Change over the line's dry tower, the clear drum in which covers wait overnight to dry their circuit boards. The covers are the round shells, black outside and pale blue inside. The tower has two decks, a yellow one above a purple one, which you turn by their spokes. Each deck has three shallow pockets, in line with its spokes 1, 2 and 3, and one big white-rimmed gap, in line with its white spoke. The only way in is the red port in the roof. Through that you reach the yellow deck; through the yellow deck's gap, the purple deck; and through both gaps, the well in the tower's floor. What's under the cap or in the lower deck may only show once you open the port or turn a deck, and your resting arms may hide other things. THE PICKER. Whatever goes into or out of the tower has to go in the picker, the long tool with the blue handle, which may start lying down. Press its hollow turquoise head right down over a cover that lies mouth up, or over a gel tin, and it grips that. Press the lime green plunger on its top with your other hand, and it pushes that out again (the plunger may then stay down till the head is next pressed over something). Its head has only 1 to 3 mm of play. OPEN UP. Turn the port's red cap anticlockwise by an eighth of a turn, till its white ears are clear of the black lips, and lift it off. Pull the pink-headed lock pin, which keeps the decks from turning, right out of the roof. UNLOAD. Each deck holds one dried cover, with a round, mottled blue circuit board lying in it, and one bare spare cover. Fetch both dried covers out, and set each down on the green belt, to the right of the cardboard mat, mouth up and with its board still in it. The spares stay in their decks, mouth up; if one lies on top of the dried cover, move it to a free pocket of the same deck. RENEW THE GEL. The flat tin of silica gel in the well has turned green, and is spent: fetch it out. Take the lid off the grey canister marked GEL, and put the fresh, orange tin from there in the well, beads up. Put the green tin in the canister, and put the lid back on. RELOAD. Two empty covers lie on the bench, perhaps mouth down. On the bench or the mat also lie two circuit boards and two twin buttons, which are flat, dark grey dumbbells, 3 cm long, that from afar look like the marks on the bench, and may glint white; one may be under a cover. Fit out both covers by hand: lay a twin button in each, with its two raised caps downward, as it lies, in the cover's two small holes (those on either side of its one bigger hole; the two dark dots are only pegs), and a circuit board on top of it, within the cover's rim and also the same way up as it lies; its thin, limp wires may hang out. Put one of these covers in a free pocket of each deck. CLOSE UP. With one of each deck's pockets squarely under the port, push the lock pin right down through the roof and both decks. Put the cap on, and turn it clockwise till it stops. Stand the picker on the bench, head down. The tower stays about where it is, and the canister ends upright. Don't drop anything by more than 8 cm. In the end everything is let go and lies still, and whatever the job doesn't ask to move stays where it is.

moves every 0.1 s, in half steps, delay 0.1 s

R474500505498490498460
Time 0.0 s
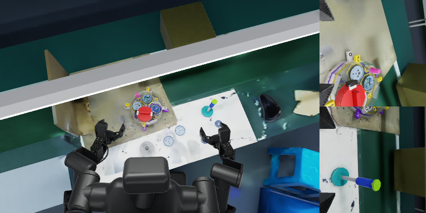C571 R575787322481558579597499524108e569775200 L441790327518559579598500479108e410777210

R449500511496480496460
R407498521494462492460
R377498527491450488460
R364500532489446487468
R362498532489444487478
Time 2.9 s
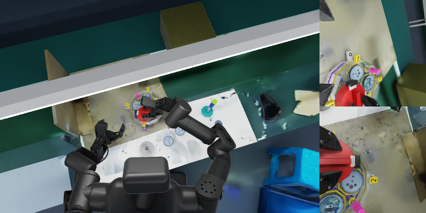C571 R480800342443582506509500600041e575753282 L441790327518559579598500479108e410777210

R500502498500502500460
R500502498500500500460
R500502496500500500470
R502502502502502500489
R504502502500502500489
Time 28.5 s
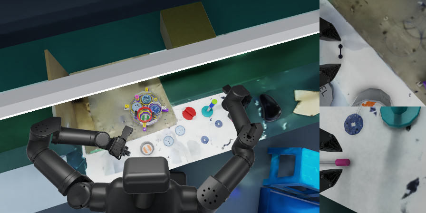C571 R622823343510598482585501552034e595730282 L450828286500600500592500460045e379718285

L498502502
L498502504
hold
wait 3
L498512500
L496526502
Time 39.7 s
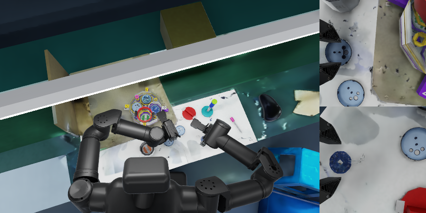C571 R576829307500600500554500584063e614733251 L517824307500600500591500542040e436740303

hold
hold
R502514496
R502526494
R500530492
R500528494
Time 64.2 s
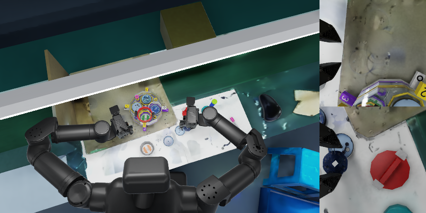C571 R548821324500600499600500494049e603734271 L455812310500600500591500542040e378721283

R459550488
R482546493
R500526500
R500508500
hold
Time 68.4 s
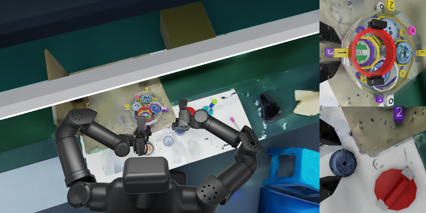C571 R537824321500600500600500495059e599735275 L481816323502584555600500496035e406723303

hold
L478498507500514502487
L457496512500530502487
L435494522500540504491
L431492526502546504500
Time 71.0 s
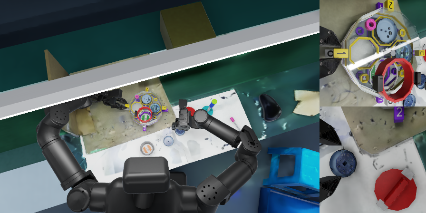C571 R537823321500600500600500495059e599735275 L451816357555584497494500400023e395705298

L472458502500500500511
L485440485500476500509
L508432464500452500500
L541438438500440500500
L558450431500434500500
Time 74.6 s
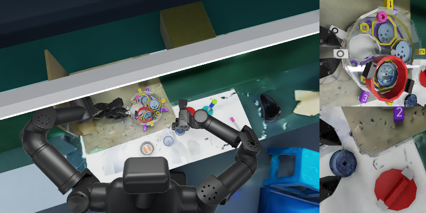C571 R537823321500600500600500495059e599735275 L452816346553584514527499404023e388696292

L491502563502548502500
L495500552502538500500
L497500526502520500500
L499500512
hold
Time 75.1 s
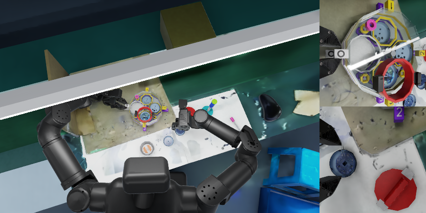C571 R537823321500600500600500495059e600735275 L451816357555584497494500400023e396704299

hold
hold
hold
R519486511512506495500 L486480501498500500511
R535470520526512491500 L472460502498500500511
R560450529543518488500 L466452506502500500509
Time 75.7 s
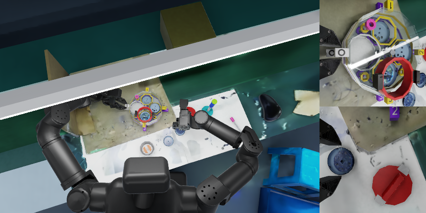C571 R540821324503600506600498492059e602734272 L449813357554584496494499400027e396703299

R576436532555524485500 L470454504
R586430531561528483500 L484474501
R582430528561526481500 L494490502
R579436524557526481500
R582438526557528483500
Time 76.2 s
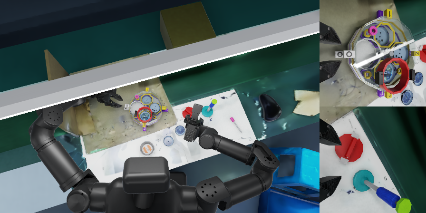C571 R558805334522584550595493469059e613730258 L445806358554584497494501400033e392699296

R582454534553526485500
R582472542545522485500
R560502539524514491500
R536522534508506496500
R515516519
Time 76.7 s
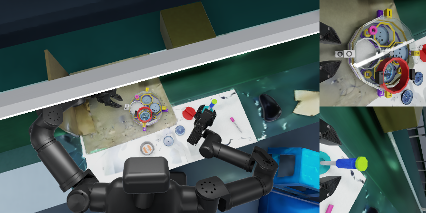C571 R578793345544551574586500449059e614733252 L445806357554584497494500400033e392699296

R504508504
R498504498
R498504498
R498504498
R498504498
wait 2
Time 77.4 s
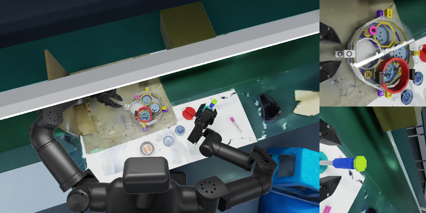C571 R580795348545550574586500448059e613734253 L445806357554584497494500400033e392699296

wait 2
R509512518
R520522535
R524522541
R522518539
R513508523
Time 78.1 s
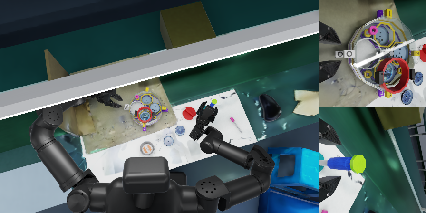C571 R583799353545551574586500448059e612735255 L445806357554584497494500400033e392699296

R505500510
R498496504500498500460
R498496504500498500460
R500494504500500500460
R502494504502500500468
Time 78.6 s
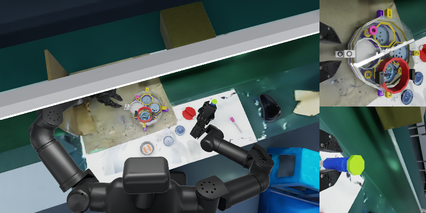C571 R584801355545551574586499448028e611736255 L445806357554584497494500400033e392699296

R500496502502500500477
R500498500500500500477
R502500500500500500477
hold
hold
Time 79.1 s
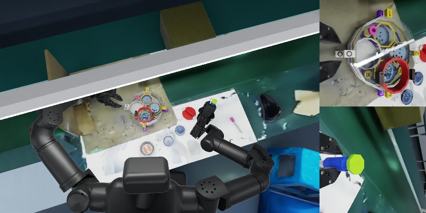C571 R584800355545550574586500448024e612735255 L445806357554584497494500400033e392699296

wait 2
R498472500
R496444502
R452422501502482502490
R407420493502468502490
R383426486502460500490
R377428489502458500490
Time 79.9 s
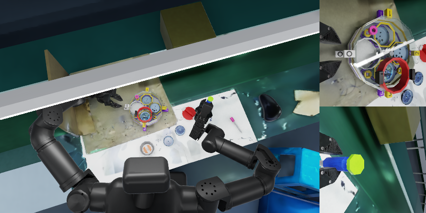C571 R572786354533551580592500462024e614730254 L445806357554584497494500400033e392699296

R379430489502458500490
R375428489502458500490e498498506
R373434487502458500490e493504514
R369442485502456502490
R367452483502454502490
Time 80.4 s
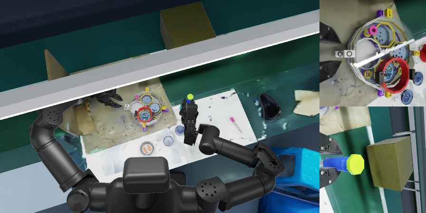C571 R544771351505550586600499495024e614727255 L445806357554584497494500400033e392699296

R365450485502454502490
R363460483500454500490
R361462484502454500490e461520556
R361470484502454500490e455526559
R361478482500454502490
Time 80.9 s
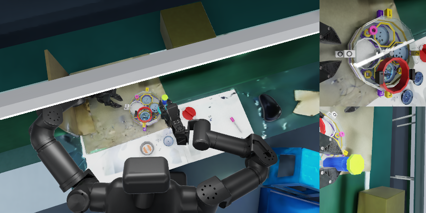C571 R506761346466550579592499540024e607729268 L445806357554584497494500400033e392699296

R373492481500456500490
R383500482500460500490
R427526490500476500490
R468540498500490500490e482534503
R492536496e494528492
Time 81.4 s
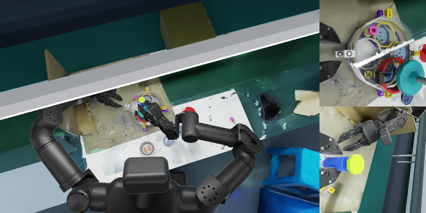C571 R481762342443550566575499566024e597732279 L445806357554584497494500400033e392699296

R496516494
hold
hold
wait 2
R502518494
R504534492
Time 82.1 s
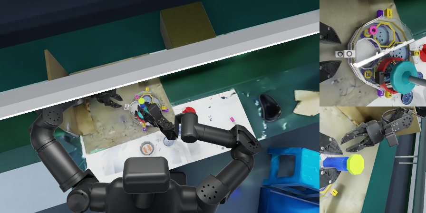C571 R480765342442550565575500567024e597736278 L445806357554584497494500400033e392699296

R504546492
R502546494
R502544498
R502544498
R502540498
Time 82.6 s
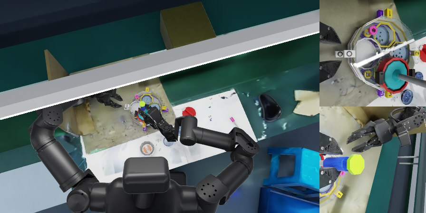C571 R480775341442550565574500567024e597740275 L445806357554584497494500400033e392699296

R502538498
R500522498
R500508498
hold
hold
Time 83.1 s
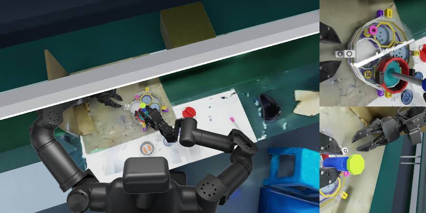C571 R481780341442550564575500567024e597742274 L445806357554584497494500400033e392699296

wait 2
R500502500
R500506500
R500512500
R500514498
R500516498
R500518500
R500512500
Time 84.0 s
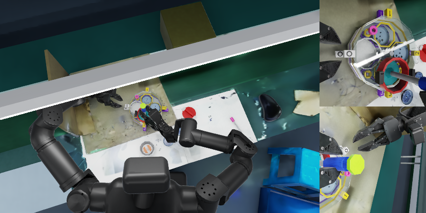C571 R481782342442550565575500567024e597743273 L445806357554584497494500400033e392699296

R500510498
R502508498
R502508498
R502508498
R502508498
R502508498
R502504498
hold
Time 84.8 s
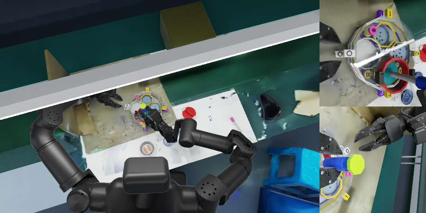C571 R480784342442550564575500567024e597743273 L445806357554584497494500400033e392699296

hold
R500484500
R500466502
R498448504
R498436508
R498434508506500502490
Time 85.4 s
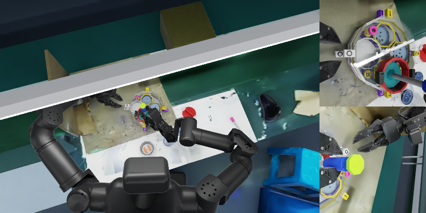C571 R481779341443552563575501567024e597741274 L445806357554584497494500400033e392699296

R498432508506500502490
R503424510
R507412514e499478514
R537414546506502502490e514470501 L520490507500494496466
R562424571504504502490 L541480514502490492466
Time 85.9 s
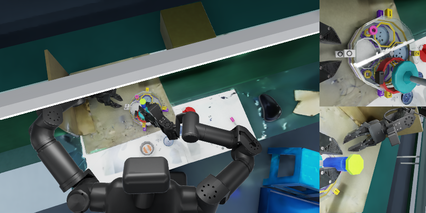C571 R481765342443552564574500567024e597736277 L445806357554584497494500400033e392699296

R593454597502506500490 L577460524503486486476
R600472605 L602446532505480480495
R606490608 L616438536505480478500
R602490607e511492487 L616438534505478480500
R598504603e504504494 L618438534505478480500
